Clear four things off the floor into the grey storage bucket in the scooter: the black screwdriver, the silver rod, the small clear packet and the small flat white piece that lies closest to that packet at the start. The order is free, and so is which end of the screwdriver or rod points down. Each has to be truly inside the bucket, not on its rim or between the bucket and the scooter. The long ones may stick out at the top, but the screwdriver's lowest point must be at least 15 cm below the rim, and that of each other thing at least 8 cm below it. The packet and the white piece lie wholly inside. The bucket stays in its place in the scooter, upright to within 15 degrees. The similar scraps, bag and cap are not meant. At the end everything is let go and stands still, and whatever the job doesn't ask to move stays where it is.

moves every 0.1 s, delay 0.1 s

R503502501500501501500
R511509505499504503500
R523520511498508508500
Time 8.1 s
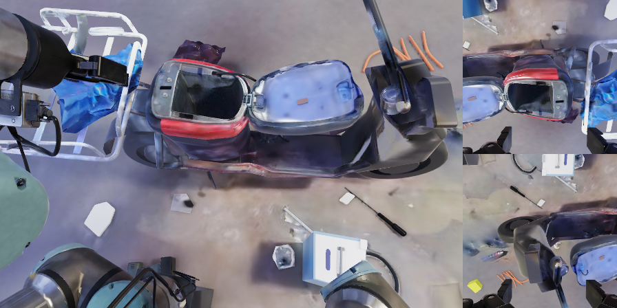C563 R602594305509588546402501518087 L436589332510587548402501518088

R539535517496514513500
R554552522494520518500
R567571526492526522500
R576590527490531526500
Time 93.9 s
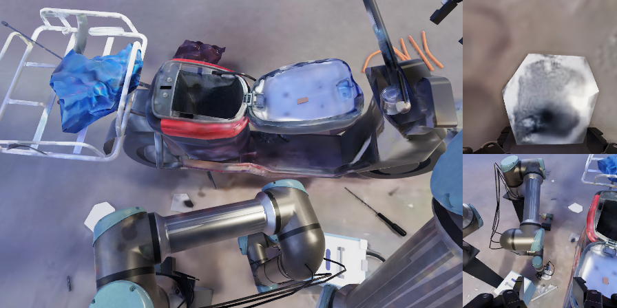C563 R583591348448581472466510593061 L520851298500600500598500522087

L500500503
hold
hold
hold
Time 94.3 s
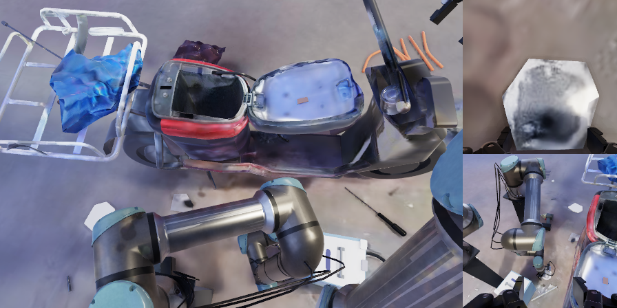C563 R583591348448581472466510593061 L519851299500600500598500522087

L501500500500500500492
L500500500500500500492
L500500500500500500492
hold
hold
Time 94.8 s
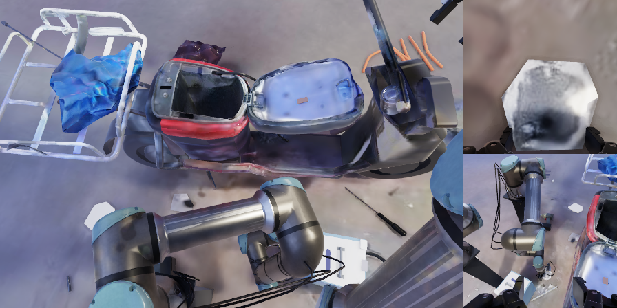C563 R583591348448581472466510593061 L519851299500600500598500522084

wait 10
L498500503500502500490
L492499510500506500490
L485498520500512500490
L478497528500517500490
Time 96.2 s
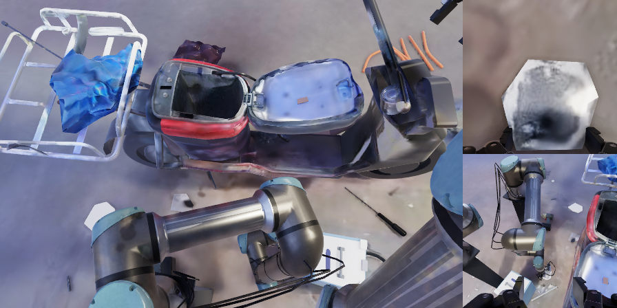C563 R583591348448581472466510593061 L519851300500600500598500520084

L475497532500519500490
L478497528500517500490
L484498520500512500490
L490498512500507500490
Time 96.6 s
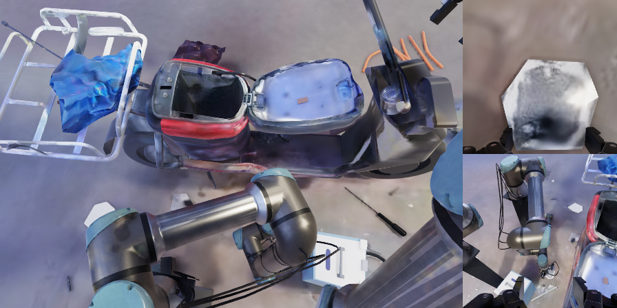C563 R583591348448581472466510593061 L513850306500600500600500506084

L495499507500504500490
L498499504
L499500502
hold
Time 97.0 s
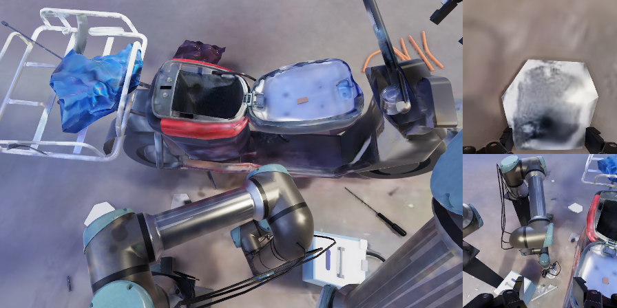C563 R583591348448581472466510593061 L511850308500600500600500501084

hold
L500500500500500500514
hold
hold
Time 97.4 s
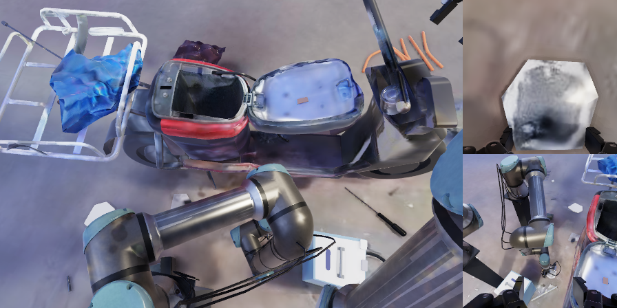C563 R583591348448581472466510593061 L511850308500600500600500501084

hold
hold
hold
hold
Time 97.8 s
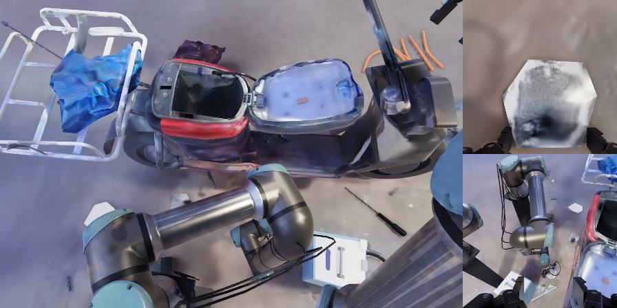C563 R583591348448581472466510593061 L511850308500600500600500501087

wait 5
L500497500508500500500
L500493499516500500500
L499492499524500499500
L498492498529500499500
L498493498532500499500
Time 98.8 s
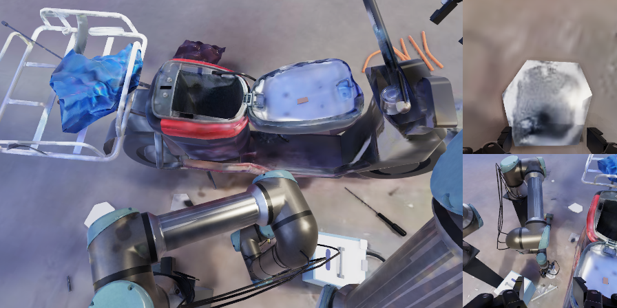C563 R583591348448581472466510593061 L512849308500599510600500501087

L498493499533500499500
L498493499534500499500
L498494499534500499500
L498494499534500499500
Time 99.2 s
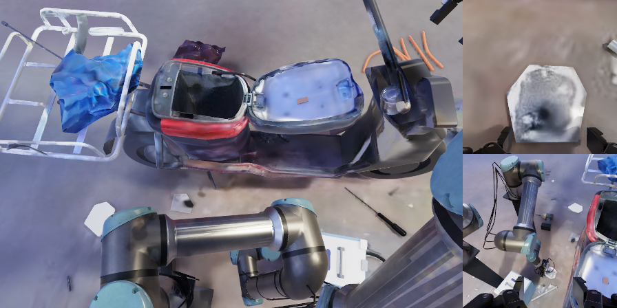C563 R583591348448581472466510593061 L512847308499593537600500501087

L499494499534500499500
L499494499534501499500
L499494499535501499500
L500494498535501498500
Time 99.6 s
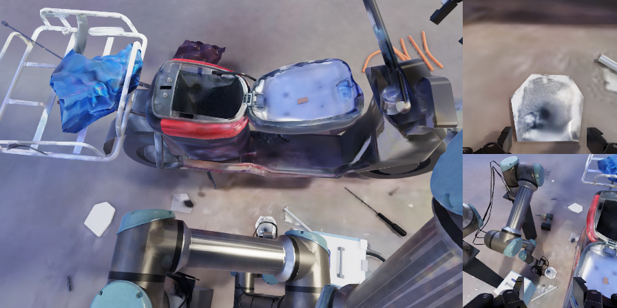C563 R583591348448581472466510593061 L511846307498579561600501501087

L500494498535501498500
L500495499526501498500
L500496499518501499500
L500497500510501499500
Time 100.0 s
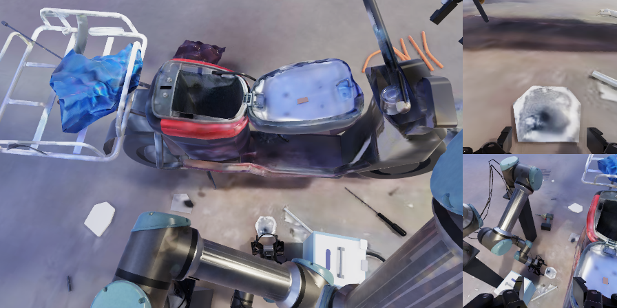C563 R583591348448581472466510593061 L511845307499560580600500501087

L500499500505501500500
hold
hold
hold
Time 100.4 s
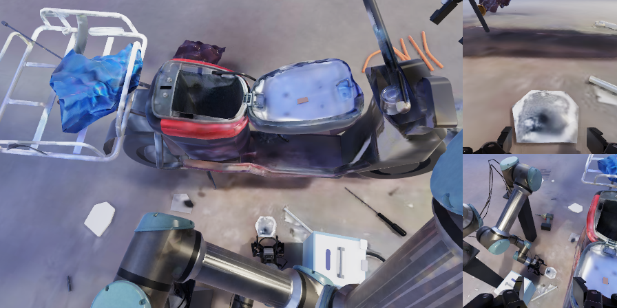C563 R583591348448581472466510593061 L512844307500555584600500501087

hold
hold
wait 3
L500501500
L500502500
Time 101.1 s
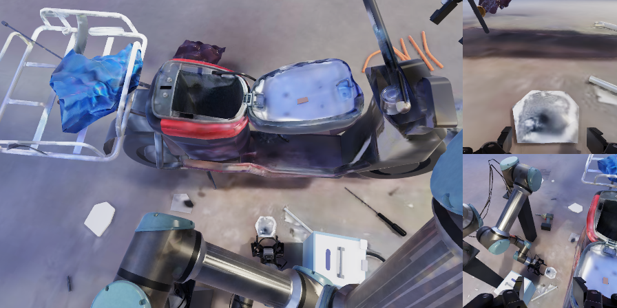C563 R583591348448581472466510593061 L512844307500554584600500500087

L500503500500499500500
L500503500
L499504500
L499504500500498500500
L499504500
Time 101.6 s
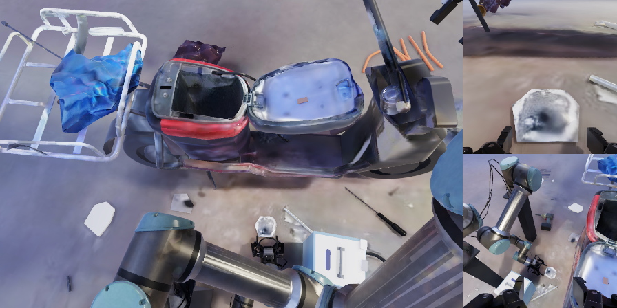C563 R583591348448581472466510593061 L512845307499555584600500501087

L500504500
L500504500
L500504500
L500503500
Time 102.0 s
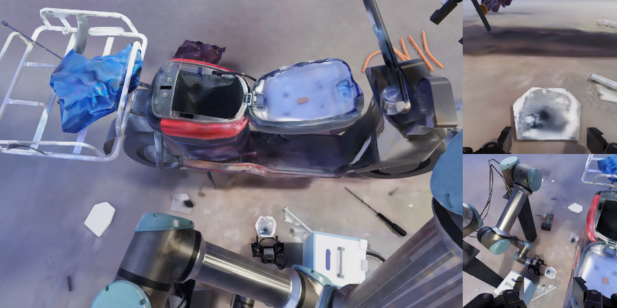C563 R583591348448581472466510593061 L511846307498555584600500502087

L500503500
L500502500
hold
L499502500
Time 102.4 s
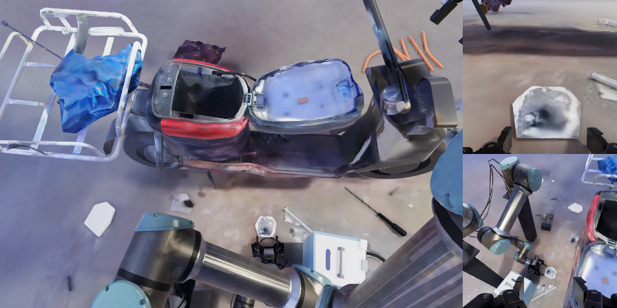C563 R583591348448581472466510593061 L512847307498555584600500502087

hold
hold
L500502500
hold
hold
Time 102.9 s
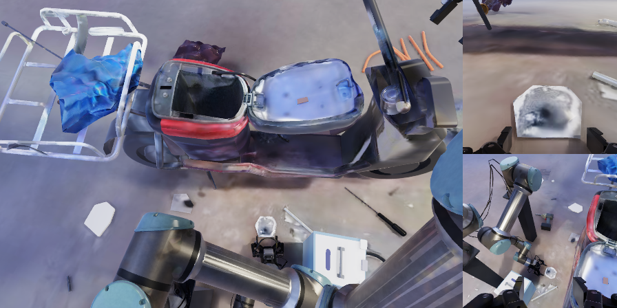C563 R583591348448581472466510593061 L511847307498555584600500502087

L500501500
L500501500
L500501500
L500501500
L500502500
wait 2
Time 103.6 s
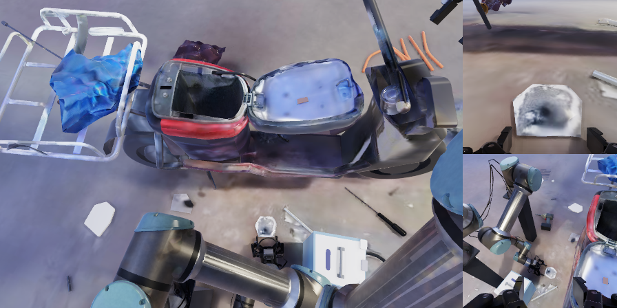C563 R583591348448581472466510593061 L511848307498555584600500502087

L500502500
L500500500
hold
L500499500
L499498500
L499497500
L499497500
L500497500
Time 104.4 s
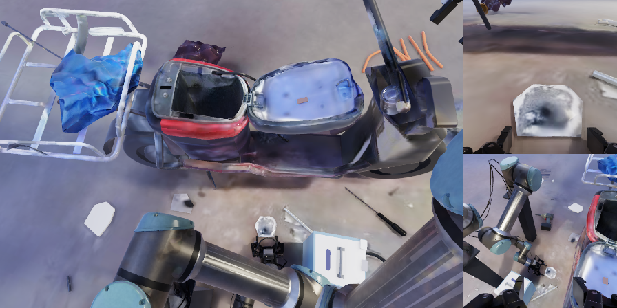C563 R583591348448581472466510593061 L511848307498554584600500502087

L501498500
hold
L501500507
L501502521
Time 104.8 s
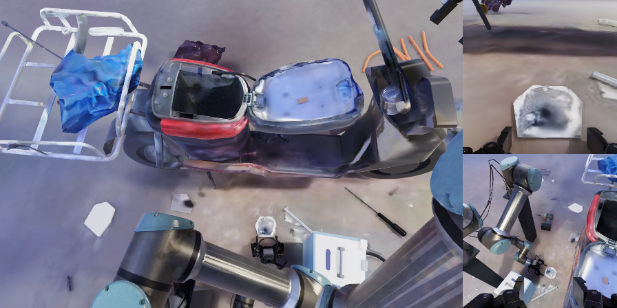C563 R583591348448581472466510593061 L511847307498555584600500502087

L501503529
L500503526
L499502519
L499501511
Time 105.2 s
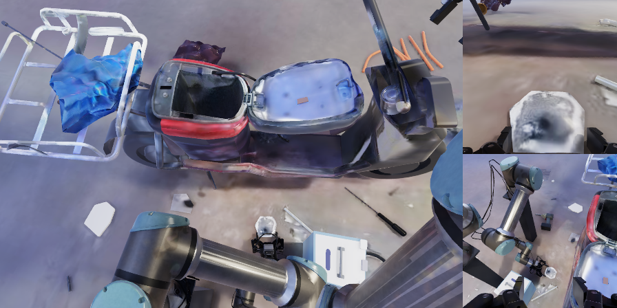C563 R583591348448581472466510593061 L512848312498555584600500502087

L499501506
L499501503
L499501502
hold
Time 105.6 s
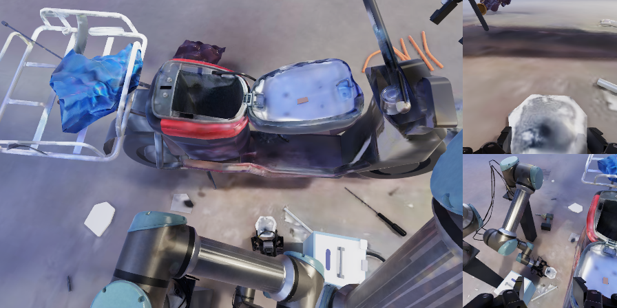C563 R583591348448581472466510593061 L511848314498555584600500502087

hold
L499500500500499500492
L500500500500499500492
L500500499500499500492
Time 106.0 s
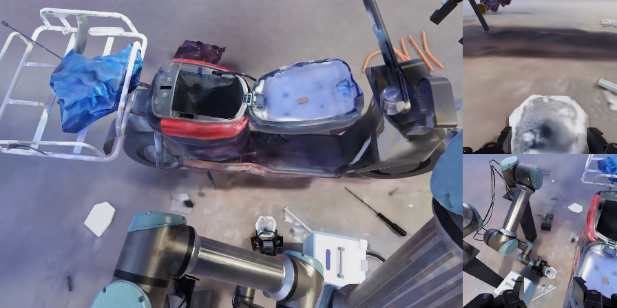C563 R583591348448581472466510593061 L511848314498555584600500502087

hold
L500500499500500500495
L500500499500500500495
L500500499500500500495
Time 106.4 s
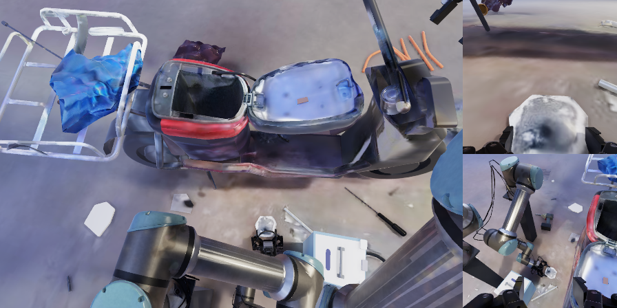C563 R583591348448581472466510593061 L511848314498554584600500503084

hold
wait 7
L500493499500500500487
L500487500
L500483506500498496490
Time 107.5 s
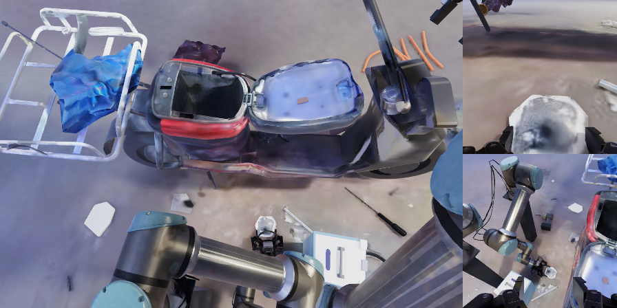C563 R583591348448581472466510593061 L511848314497554584600500503084

L501482512500495492490
L499480521500491487490
L498478528500488482490
L497475534499485479490
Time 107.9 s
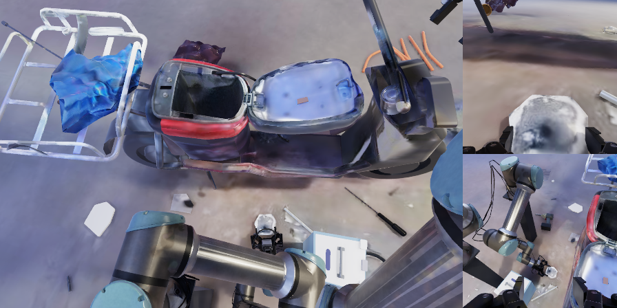C563 R583591348448581472466510593061 L511844317497554584600495507084

L496473537498482476490
L497471538497481475490
L497469537495479474490
L501469534493479475490
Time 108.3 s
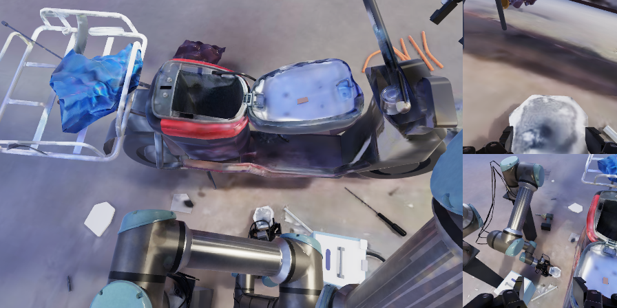C563 R583591348448581472466510593061 L509838325496556583595477520084

L504468532491479475490
L510467527488479476490
L516466524486480477490
L523464518483480478490
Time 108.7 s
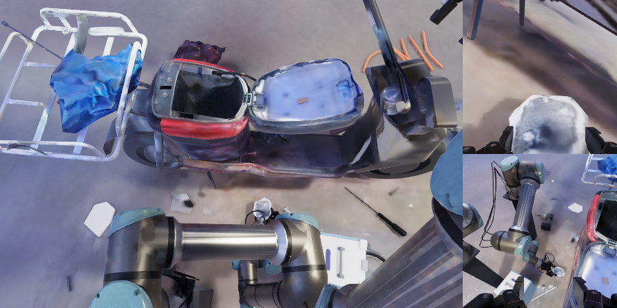C563 R583591348448581472466510593061 L510831333494562578583460538084

L528462514481481479490
L533457508479482481490
L537453503477483482490
L538447498476483483490
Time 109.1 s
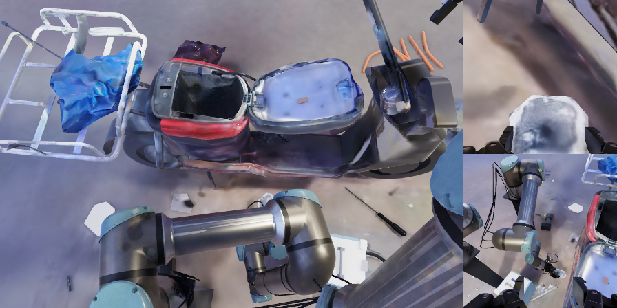C563 R583591348448581472466510593061 L516822336494574567568454557084

L539443493474484485490
L537435489474483486490
L535430485473483487490
L529422482473482489490
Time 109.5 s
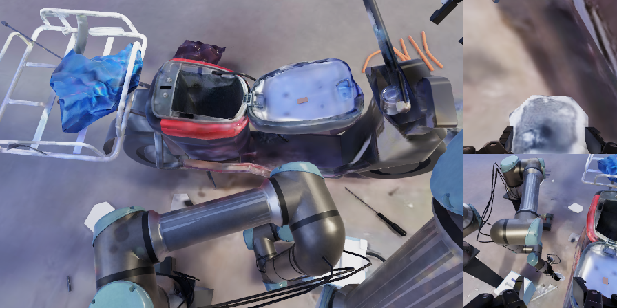C563 R583591348448581472466510593061 L525809335497586550553459574084

L525416480473482490490
L517433484479486493490
L510429483480485494490
L506425482480484495490
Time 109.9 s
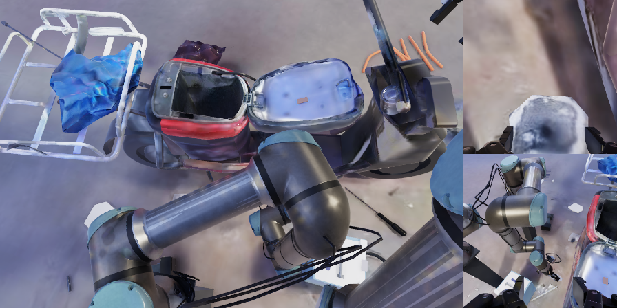C563 R583591348448581472466510593061 L531791331499595531538472588084

L500416481480481496490
L495409481479479497490
L494428485484483498490
L488426486485482499490
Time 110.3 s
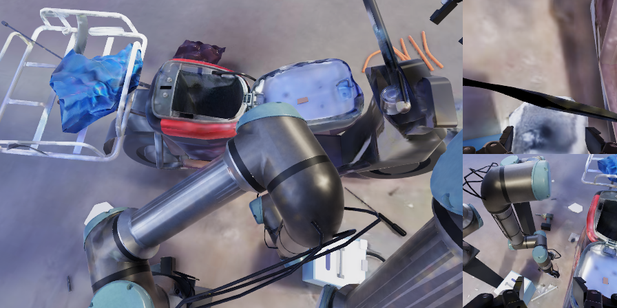C563 R583591348448581472466510593061 L532773327500599515523486596084

L484424487486481499490
L477417489486478500490
L472411490486475501490
L477430493490480501490
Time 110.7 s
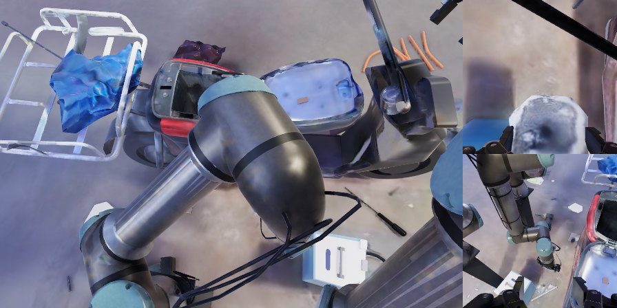C563 R583591348448581472466510593061 L529755324500600502508498600084

L472430495491479502490
L468429498492477503490
L461423502493474504490
L456418505494471505490
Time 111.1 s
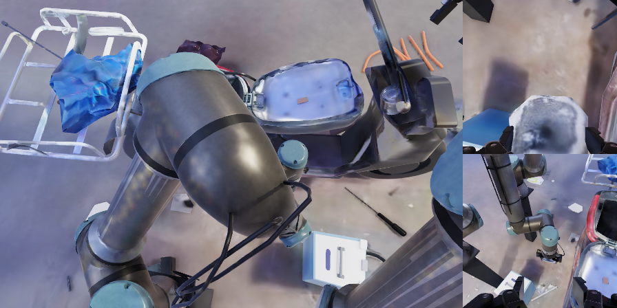C563 R583591348448581472466510593061 L522737323499600494489506599084

L464436505496477504490
L462436509497476505490
L460437513499475505490
L456433520500472506490
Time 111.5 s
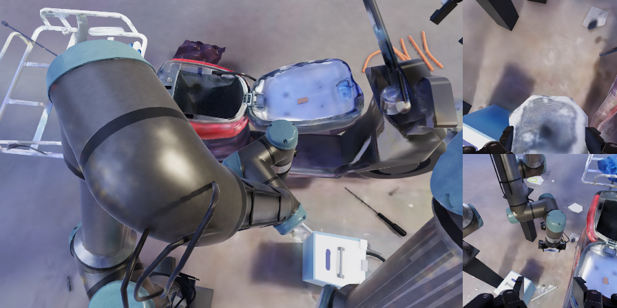C563 R583591348448581472466510593061 L513720324497599489468509594084

L452429525502469506490
L462445521502476505490
L463444527504475505490
L463443531505475505490
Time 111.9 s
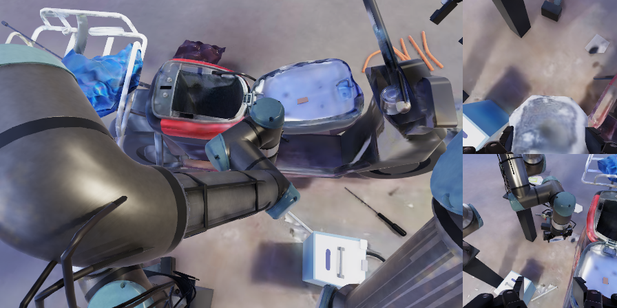C563 R583591348448581472466510593061 L503705328494599489447507584084

L461438540507473505490
L459433548508471505490
L468447539507477504490
L470446544508477503490
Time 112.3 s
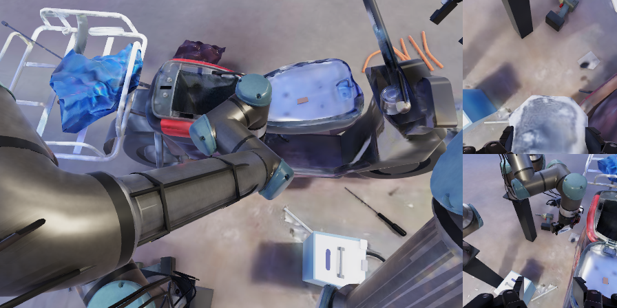C563 R583591348448581472466510593061 L494691337492599492430500571084

L472445548509476503490
L473440556510475502490
L473436564512474502490
L479449551509480501490
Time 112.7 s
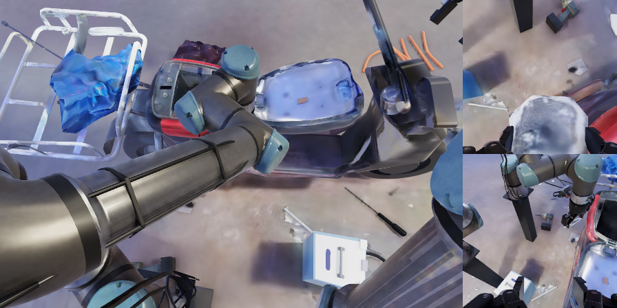C563 R583591348448581472466510593061 L486678348490599497417494556084

L482449555510481500490
L484449558510481500490
L487448563510481499490
L489448566510481498490
